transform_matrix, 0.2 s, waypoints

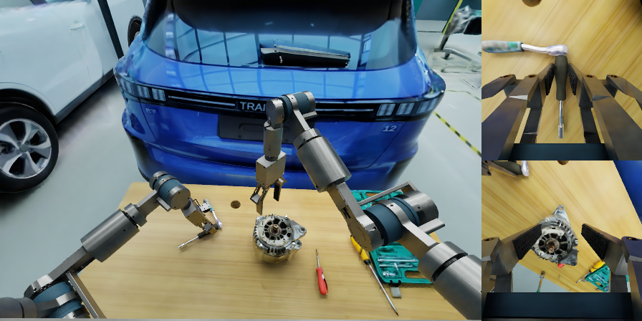R 513 -97 184, -2 -4 -100, 67 -74 2, 73. L 521 107 25, 18 -28 -94, -83 -55 1, 25. Base. Camera 50 -1 818, 73 0 -68, 0 -100 1
right matrix: 0.740 0.673 -0.018 0.513 0.672 -0.740 -0.043 -0.097 -0.042 0.019 -0.999 0.184; gripper: 0.073
left matrix: 0.523 -0.834 0.177 0.521 -0.784 -0.552 -0.285 0.107 0.335 0.010 -0.942 0.025; gripper: 0.025
base: 0.000 0.000 0.000

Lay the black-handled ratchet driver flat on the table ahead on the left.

right matrix: 0.741 0.672 -0.023 0.514 0.671 -0.741 -0.041 -0.097 -0.045 0.015 -0.999 0.185; gripper: 0.075
left matrix: 0.525 -0.833 0.174 0.520 -0.783 -0.553 -0.283 0.108 0.332 0.013 -0.943 0.025; gripper: 0.054
base: 0.001 0.001 0.000
